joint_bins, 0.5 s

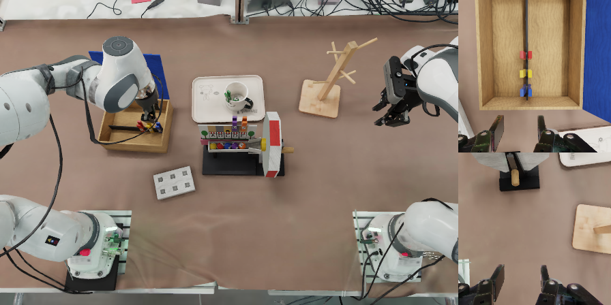R joints -7 -40 15 -151 25 110 -89, 328 -409 304, -5 22 -97, 99 -8 -7, 45. L joints -19 -6 -10 -142 -1 136 -115, 402 301 177, -1 3 -100, 100 -6 -1, 42. Camera -43 27 1046, 32 1 -95, 0 -100 -1

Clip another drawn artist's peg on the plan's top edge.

128 128 128 128 128 128 128 134 131 142 130 123 131 147 131 126
